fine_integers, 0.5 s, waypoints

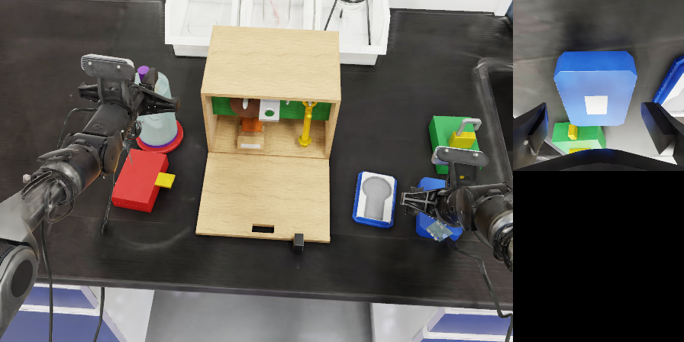R 487 -314 47, 52 -7 -85, 14 99 1, 88. L 642 226 184, 97 -12 -23, 12 99 0, 20. Camera 17 -17 816, 56 4 -82, 7 -100 0
48735,-31422,4711,1890,25825,-464,8801,64199,22626,18350,1134,18000,-859,1996

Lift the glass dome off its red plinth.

48745,-31422,4719,1891,25822,-464,8840,64534,23816,35353,937,17745,-620,0
